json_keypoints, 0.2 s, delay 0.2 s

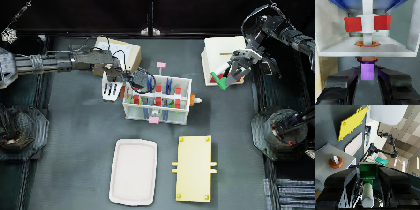R 110 -244 221, -76 54 -35, -46 -8 88, 28. L 132 124 107, 1 0 -100, -99 11 -1, 24. Camera -308 -24 1066, 37 0 -93, 0 -100 0
{"right": {"points": [201.7, -308.8, 263.1, 121.1, -241.8, 199.9, 98.9, -245.8, 242.1]}, "left": {"points": [131.0, 124.2, 227.5, 110.0, 126.5, 107.3, 153.7, 121.6, 107.6]}}

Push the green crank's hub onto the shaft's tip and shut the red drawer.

{"right": {"points": [139.5, -336.4, 136.0, 94.0, -225.0, 131.0, 92.4, -226.6, 150.9]}, "left": {"points": [130.9, 124.4, 227.4, 121.8, 125.3, 107.3, 141.7, 123.0, 107.5]}}
